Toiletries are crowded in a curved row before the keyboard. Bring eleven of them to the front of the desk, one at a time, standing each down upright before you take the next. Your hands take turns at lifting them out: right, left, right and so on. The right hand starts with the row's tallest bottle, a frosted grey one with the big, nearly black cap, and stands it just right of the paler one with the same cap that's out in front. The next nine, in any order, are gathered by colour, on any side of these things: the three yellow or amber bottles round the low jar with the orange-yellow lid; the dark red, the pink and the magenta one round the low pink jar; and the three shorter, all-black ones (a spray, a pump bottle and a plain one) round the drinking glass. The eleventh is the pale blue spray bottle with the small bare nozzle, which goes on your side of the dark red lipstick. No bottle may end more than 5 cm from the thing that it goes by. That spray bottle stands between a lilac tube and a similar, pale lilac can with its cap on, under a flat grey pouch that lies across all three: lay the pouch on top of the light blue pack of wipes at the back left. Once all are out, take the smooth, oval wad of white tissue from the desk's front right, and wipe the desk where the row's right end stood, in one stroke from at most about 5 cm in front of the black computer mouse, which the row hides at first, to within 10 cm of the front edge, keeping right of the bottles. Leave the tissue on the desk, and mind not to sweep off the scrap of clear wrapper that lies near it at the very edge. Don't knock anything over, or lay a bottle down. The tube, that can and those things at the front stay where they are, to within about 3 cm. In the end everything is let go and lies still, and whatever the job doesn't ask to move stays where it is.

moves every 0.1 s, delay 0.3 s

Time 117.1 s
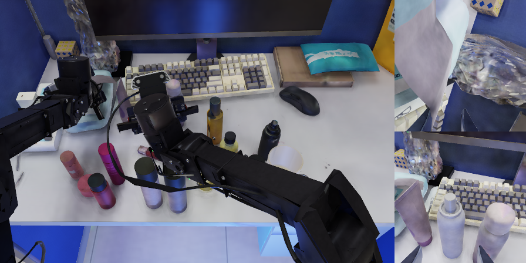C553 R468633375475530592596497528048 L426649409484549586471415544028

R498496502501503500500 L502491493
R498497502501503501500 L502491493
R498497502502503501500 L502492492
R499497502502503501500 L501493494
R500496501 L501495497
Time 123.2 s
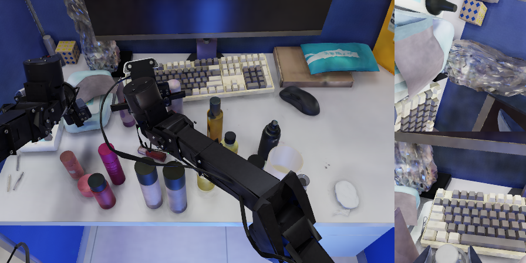C553 R462639393478529593597497524032 L419637394483548586470414542087

hold
R501495494500494500490
R501491488500488500490
R501486484501482501490
R501485483502479501490
R500489483502478500490
R499493482501477500490
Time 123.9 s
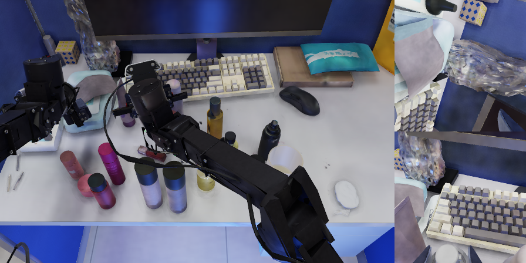C553 R462637388466531589593498536032 L419637394483548586470414542087

R499495482501477500490
R499496482501477500490
R499496482501477500490
R498496481500476500490
R499497481500476500490
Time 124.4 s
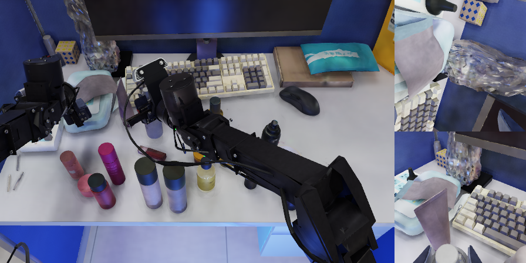C553 R464633378438530573576499565032 L419637394483548586470414542087

R500499480500476500490
R500502479499476499490
R500504478499476499490
R500503477499476499490
R501502478499475500490
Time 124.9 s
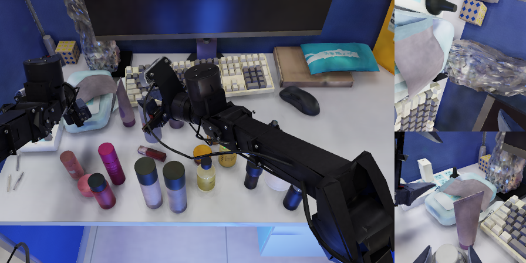C553 R465630369416528547548499588032 L419637394483548586470414542087

R501505477499475499490
R502511476498475498490
R502515475497476498490
R503515474497475499490
R504517473497475499490
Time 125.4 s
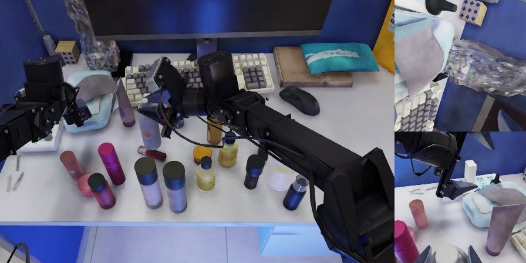C553 R466627359405527515515498599032 L419637394483548586470414542087

R505519471496475499490
R504523475495480499490
R504524479495485500490
R504520485495490500490
R503515489495493501490
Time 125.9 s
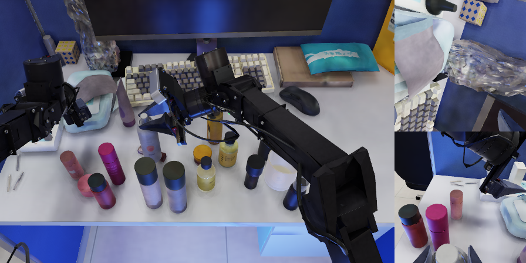C553 R468632350406529483482497598032 L419637394483548586470414542087

R502512491495496501490
R501512493495497501490
R501511494495497501490
R501508495496497502490
R501511494496497502490
